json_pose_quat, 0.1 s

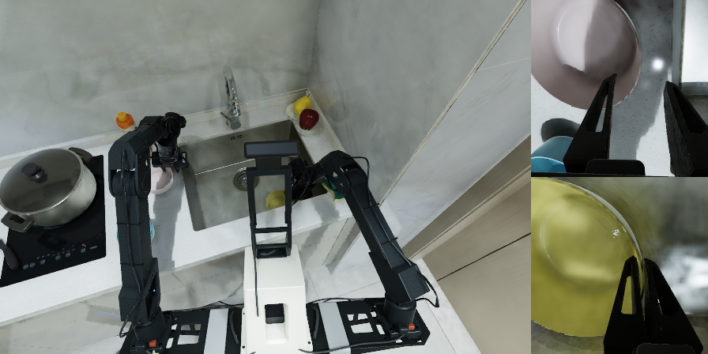R 425 -116 44, 12 23 -97, 22 -96 -20, 4. L 436 326 293, 11 23 -97, 9 -97 -22, 32. Camera -157 27 1131, 54 -3 -84, -6 -100 0
{"right": {"position": [0.425, -0.116, 0.044], "rotation": [0.109, -0.986, -0.101, -0.074], "gripper": 0.004}, "left": {"position": [0.436, 0.326, 0.293], "rotation": [0.112, -0.991, -0.037, -0.062], "gripper": 0.032}}

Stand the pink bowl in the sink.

{"right": {"gripper": 0.000}, "left": {"position": [0.438, 0.328, 0.268], "rotation": [0.115, -0.991, -0.038, -0.059], "gripper": 0.034}}
